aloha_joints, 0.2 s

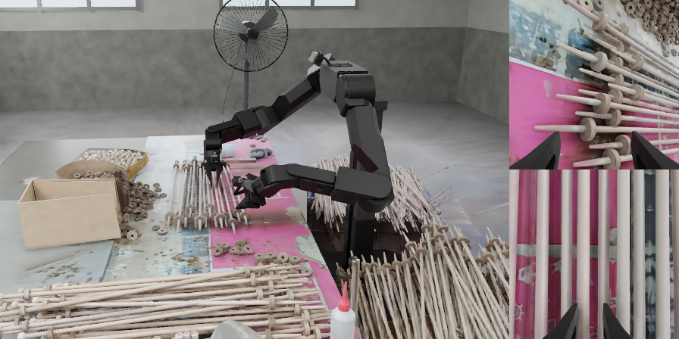R joints -48 20 53 -57 -31 64 42, 485 -65 48, 0 50 -86, 100 3 2, 18. L joints 0 -43 -5 108 80 22 -46, 412 307 138, 67 -42 -61, 7 -78 62, 51. Camera 508 1850 811, -9 -93 -34, -100 10 0
[-0.007, -0.744, -0.084, 1.885, 1.404, 0.380, -0.802, 0.51, -0.841, 0.347, 0.916, -0.988, -0.540, 1.123, 0.733, 0.18]

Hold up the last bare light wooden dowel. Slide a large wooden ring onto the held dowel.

[-0.007, -0.744, -0.084, 1.885, 1.404, 0.380, -0.802, 0.50, -0.844, 0.345, 0.912, -1.010, -0.588, 1.113, 0.789, 0.18]
